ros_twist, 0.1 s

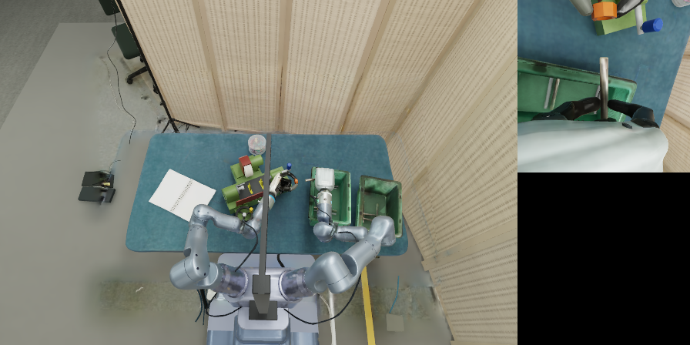R 463 -238 232, 34 5 -94, 93 15 34, 9, tips 1 107 99, -20 120 129, -26 79 87, -42 75 79, -59 69 78. L 444 -135 236, 16 -99 0, 99 16 0, 23, tips 2 93 115, 21 117 144, 30 69 105, 44 68 91, 58 62 77. Camera -152 -7 1407, 48 3 -88, 3 -100 -2

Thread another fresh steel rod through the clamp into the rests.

right_twist: {linear: {x: -0.010, y: 0.042, z: -0.001}, angular: {x: 0.00, y: 0.00, z: 0.00}}
right_gripper: {position: 0.000}
right_thumb: {thumb_x: 0.000, thumb_y: 0.000, thumb_z: 0.000}
right_index: {index_x: 0.000, index_y: 0.000, index_z: 0.000}
right_middle: {middle_x: 0.000, middle_y: 0.000, middle_z: 0.000}
right_ring: {ring_x: 0.000, ring_y: 0.000, ring_z: 0.000}
right_little: {little_x: 0.000, little_y: 0.000, little_z: 0.000}
left_twist: {linear: {x: 0.000, y: 0.000, z: 0.000}, angular: {x: 0.00, y: 0.00, z: 0.00}}
left_gripper: {position: 0.000}
left_thumb: {thumb_x: 0.000, thumb_y: 0.000, thumb_z: 0.000}
left_index: {index_x: 0.000, index_y: 0.000, index_z: 0.000}
left_middle: {middle_x: 0.000, middle_y: 0.000, middle_z: 0.000}
left_ring: {ring_x: 0.000, ring_y: 0.000, ring_z: 0.000}
left_little: {little_x: 0.000, little_y: 0.000, little_z: 0.000}
